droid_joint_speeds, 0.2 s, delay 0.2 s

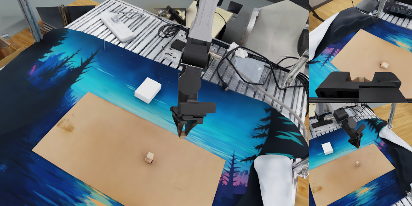R joints 15 118 88 -20 -14 -14, 485 165 86, 55 40 -73, 58 -82 -1, 16. Camera 855 199 680, -57 -23 -79, -49 86 10

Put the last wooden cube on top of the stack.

[-0.03, 0.65, 0.98, -0.21, 0.34, 0.31, 1.00]
